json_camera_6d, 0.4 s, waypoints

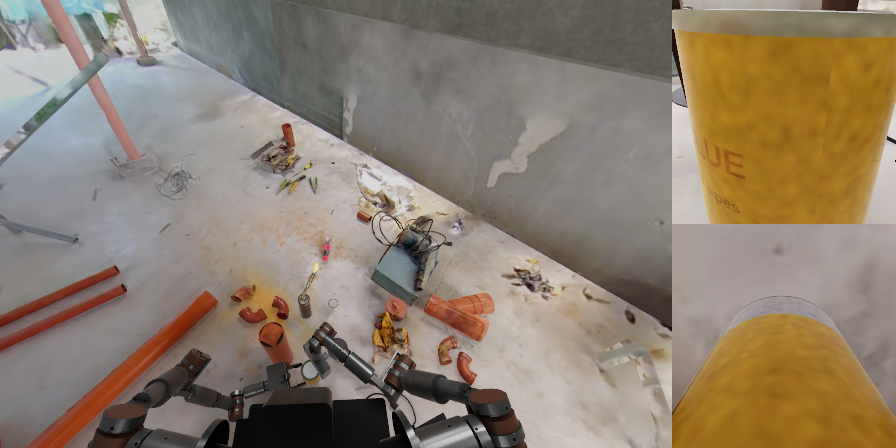R -82 651 1223, 0 68 73, 61 58 -54, 72. L -156 678 1202, 96 -21 20, 29 69 -66, 72. Camera 1486, 0 -69 -73
{"right": {"position": [-0.082, 0.651, 1.223], "rotation": [0.796, -0.443, 0.413, 0.606, 0.583, -0.541], "gripper": 0.072}, "left": {"position": [-0.156, 0.678, 1.202], "rotation": [0.000, -0.690, -0.724, 0.290, 0.693, -0.660], "gripper": 0.072}}

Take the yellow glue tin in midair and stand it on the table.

{"right": {"position": [-0.081, 0.652, 1.223], "rotation": [0.796, -0.444, 0.412, 0.606, 0.583, -0.542], "gripper": 0.036}, "left": {"position": [-0.148, 0.676, 1.203], "rotation": [0.010, -0.690, -0.724, 0.296, 0.694, -0.657], "gripper": 0.072}}
